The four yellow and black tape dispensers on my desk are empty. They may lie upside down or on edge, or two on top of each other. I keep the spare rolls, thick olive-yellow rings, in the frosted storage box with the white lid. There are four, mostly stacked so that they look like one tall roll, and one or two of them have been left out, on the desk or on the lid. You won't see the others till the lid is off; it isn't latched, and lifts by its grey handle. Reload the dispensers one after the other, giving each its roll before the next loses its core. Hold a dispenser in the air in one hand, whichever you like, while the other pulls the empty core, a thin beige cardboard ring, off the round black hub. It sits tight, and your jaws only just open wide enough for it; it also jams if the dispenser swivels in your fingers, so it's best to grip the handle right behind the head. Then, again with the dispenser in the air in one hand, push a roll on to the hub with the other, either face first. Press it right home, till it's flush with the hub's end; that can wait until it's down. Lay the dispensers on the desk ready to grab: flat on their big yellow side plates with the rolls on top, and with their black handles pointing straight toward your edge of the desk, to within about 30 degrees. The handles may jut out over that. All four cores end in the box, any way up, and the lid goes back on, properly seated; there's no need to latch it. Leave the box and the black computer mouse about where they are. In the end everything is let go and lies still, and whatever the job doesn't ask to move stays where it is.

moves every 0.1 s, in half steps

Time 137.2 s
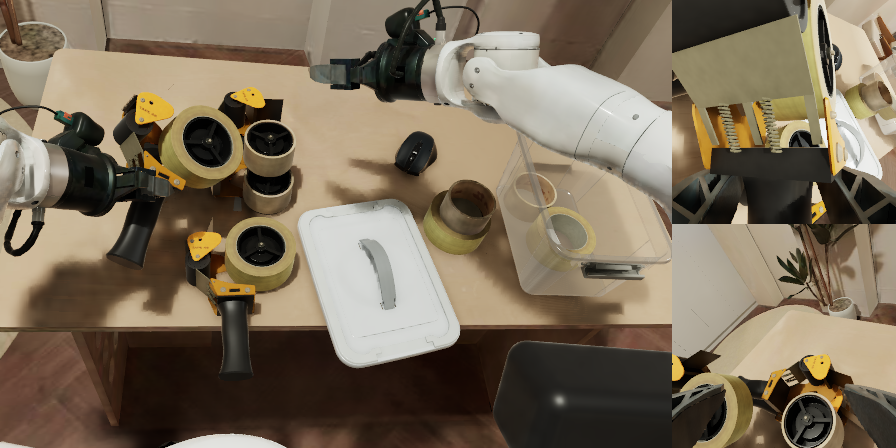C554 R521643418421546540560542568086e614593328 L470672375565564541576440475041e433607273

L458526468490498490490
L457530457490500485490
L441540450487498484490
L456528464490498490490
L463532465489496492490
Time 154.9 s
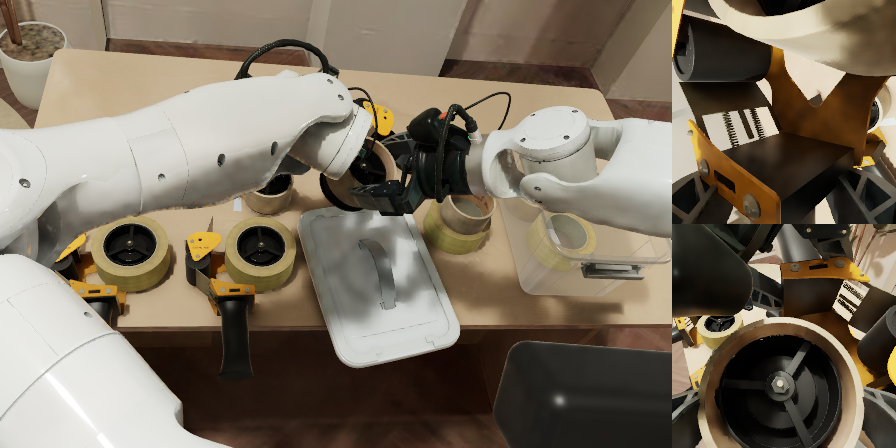C554 R536651381427560533541499591083e638578316 L514652402500570571463566435045e452594308

R526442498 L493506499
R519466501 L495504498
R504486500
R501502497 L501494502
R501504497 L501496502
R501504497 L503496501
R502502499 L503496501
R502502499 L503496501
hold
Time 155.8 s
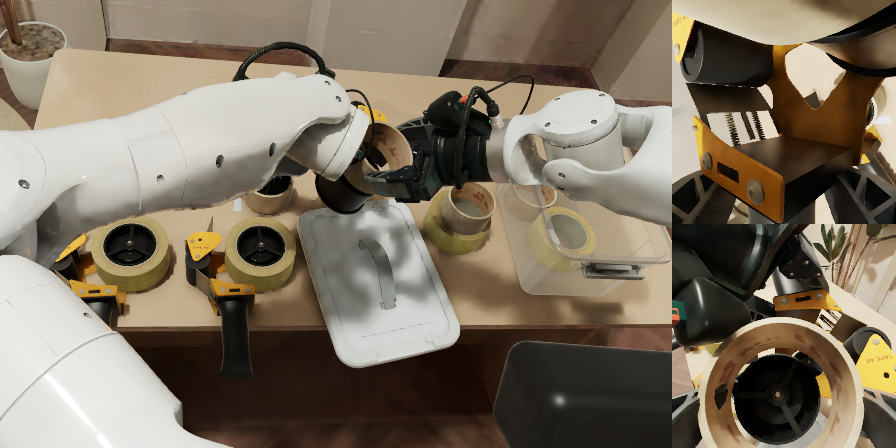C554 R538645381428560535542498591083e641576313 L513653402499571570463565434045e452594308

hold
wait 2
R506518503496498497490
R513534507494498492490
R514532513498498496490
R505520513502496504490
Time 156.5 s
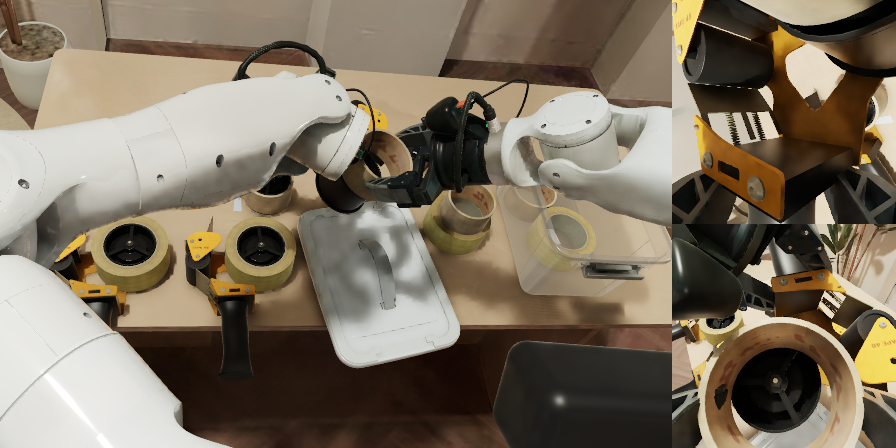C554 R540649382428561532540500592083e640577314 L513652402500571571463565434045e452594308

R505518513503494505490
R506516511504494507490
R506514511504494507490
R506514511504494507490
R507514512506494506490
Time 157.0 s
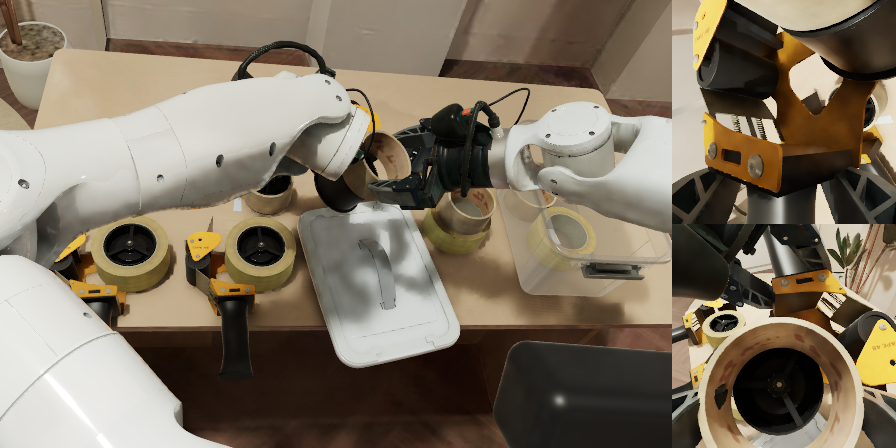C554 R540652384422555529534499594083e641581315 L513652402500571571463565434045e452594308

R507514512505492504490
R507514512503492505490
R506514515504494507490
R523492508
R538470503
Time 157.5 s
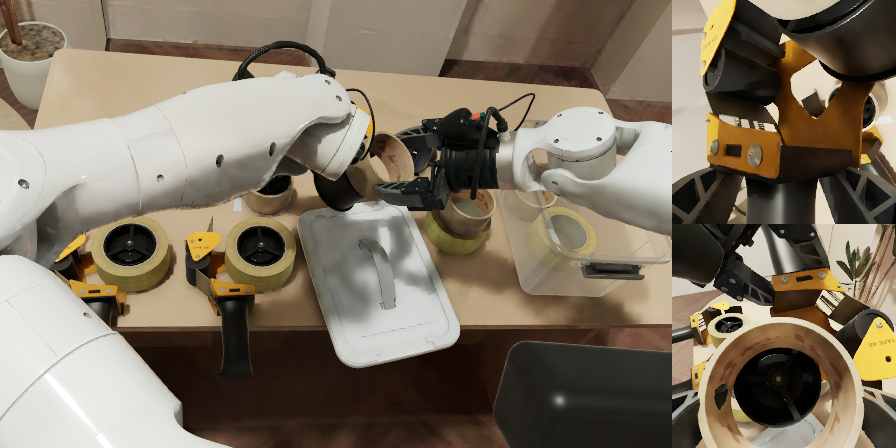C554 R543652386418551525529498596083e641584316 L513652402500571571463565434045e452594308

R527470504
R508488502
hold
hold
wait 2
R531502511500506496490
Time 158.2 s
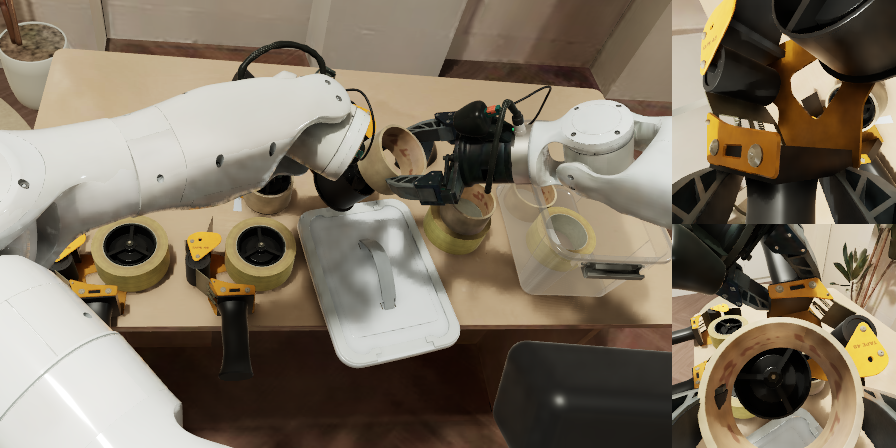C554 R546650386418551526529498596083e644583314 L513652402500571571463565434045e452594308

R560502518498512492490
R544500515498510496490
R542498511498510496490
R558500515499512494490
R573498522498516492490
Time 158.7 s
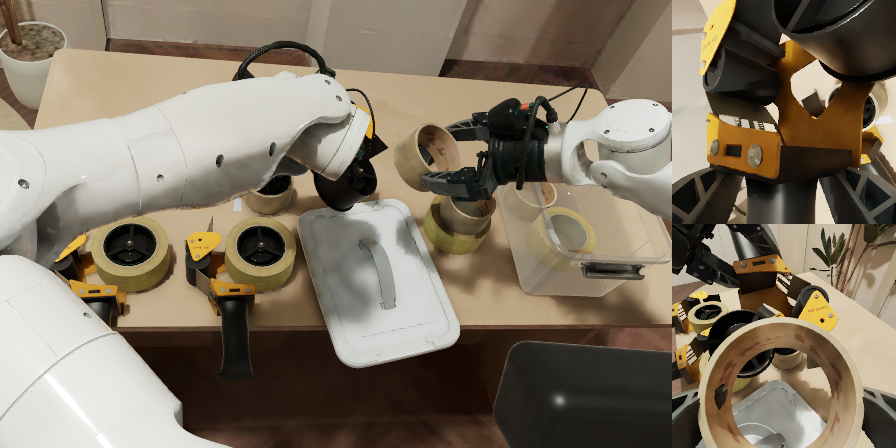C554 R560651390424556533539498592083e649581309 L513652402500571571463565434045e452594308

R548498513499510494490
R548496513500510496490
R560498515497512495490
R575498521496514493490
R550496517499510494490
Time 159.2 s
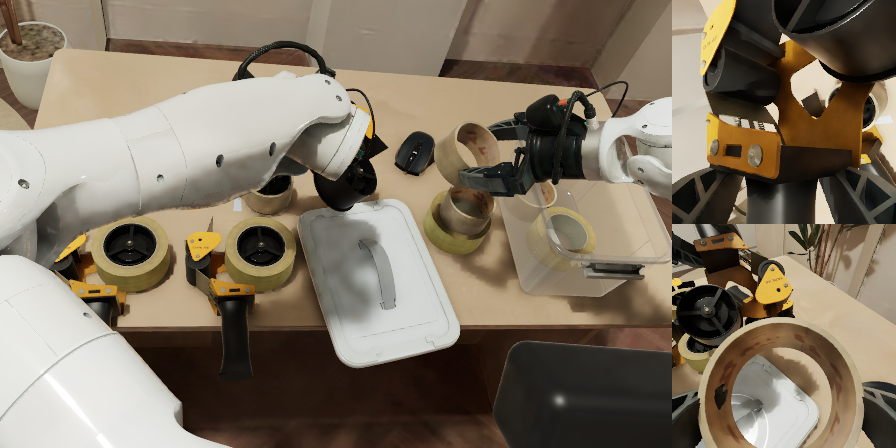C554 R575650393431561539548498588083e653580304 L513652402500571571463565434045e452594308

R550496517499510494490
R561498517499512494490
R575498521498516492490
R550498514499512494490
R549496515500510496490
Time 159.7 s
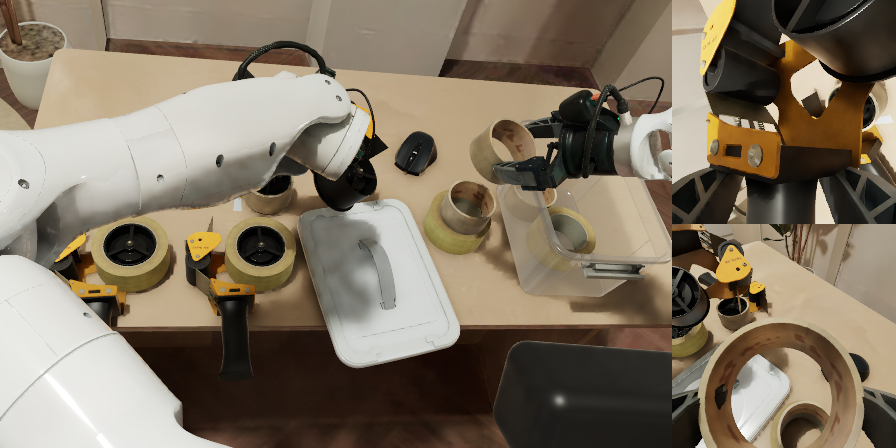C554 R588650397439565544556496583083e656579300 L513652402500571571463565434045e452594308

R564498518499512494490
R578498522498516492490
R551498516499510494490
R550500517499510494490
R562502519497514495490
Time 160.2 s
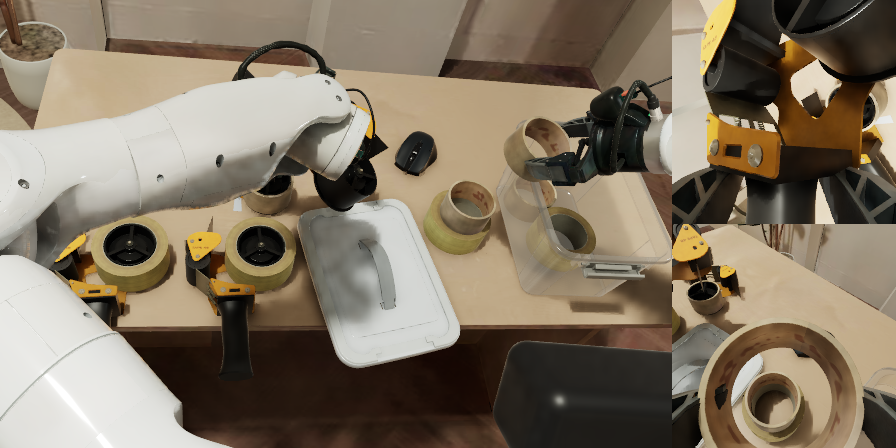C554 R603651401447570549564495577083e658579298 L513652402500571571463565434045e452594308

R575500521498516492490
R551500516499510494490
R550502517500510496490
R563508521497512495490
R574510524496516493490
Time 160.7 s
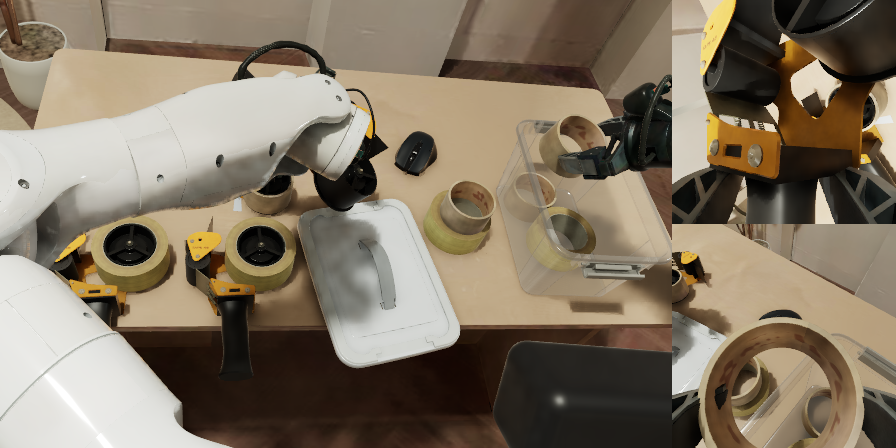C554 R619651405456573553572493569083e658579298 L513652402500571571463565434045e452594308

R551508516499510494490
R546516519499510494490
R556526525496514493490
R565532529495516491490
R544520519499510494490
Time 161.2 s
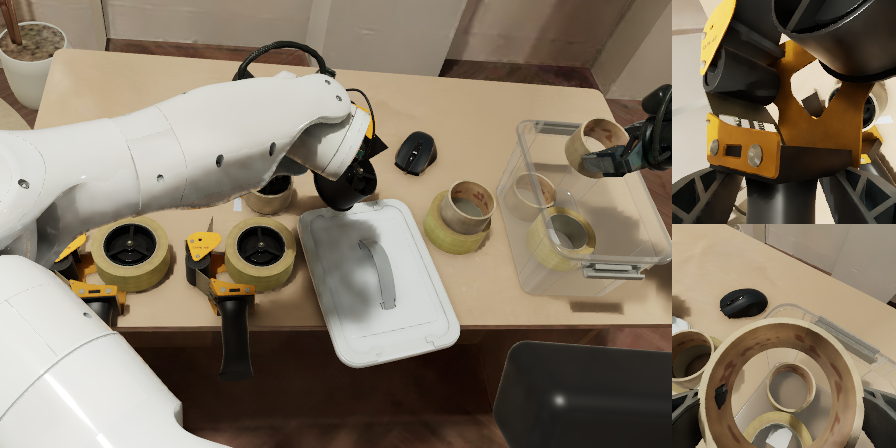C554 R632656411467577555578490562083e656581301 L513652402500571571463565434045e452594308

R519536519500506496490
R504556525498506496490
R499572528498506496490
R500544518
R497546515
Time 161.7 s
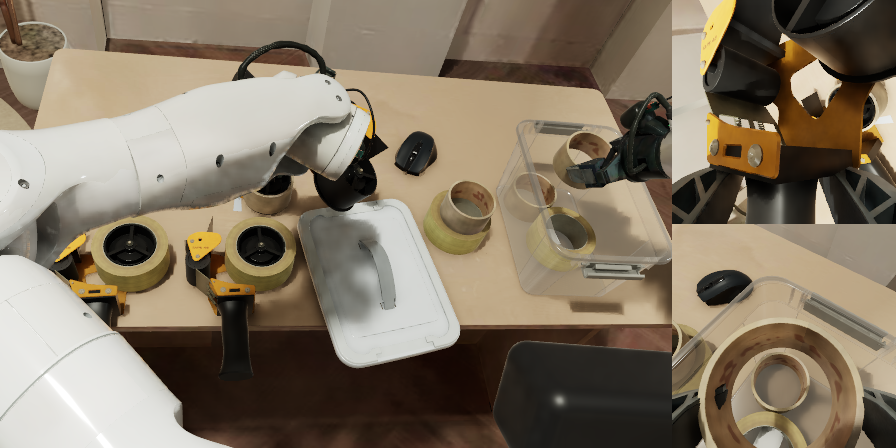C554 R633668415471578556580488559083e652586308 L513652402500571571463565434045e452594308

R491554525
R486572525
R493548517
R495540516
R494538519
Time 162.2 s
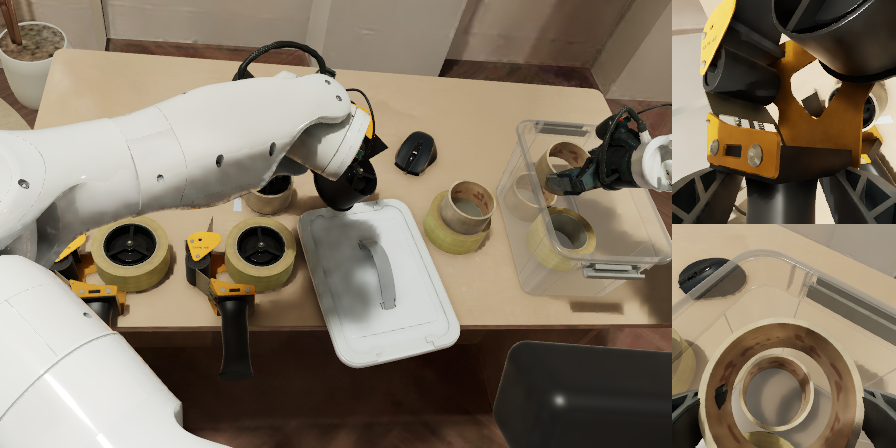C554 R631681420471578556580488559083e646594314 L513652402500571571463565434045e452594308

R490544515
R495534512
R496522509
R498518508
R496516509
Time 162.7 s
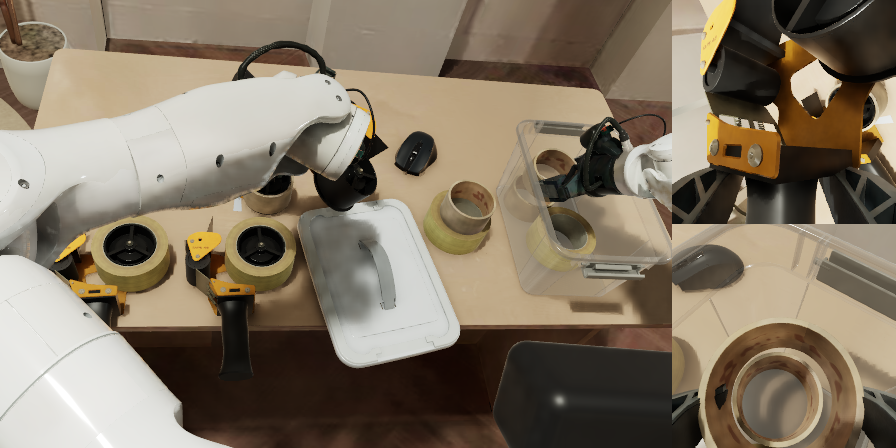C554 R630688423471578556580488559083e642600317 L513652402500571571463565434045e452594308

R495516507
R497512506
R497512506
R497514506
R497512506
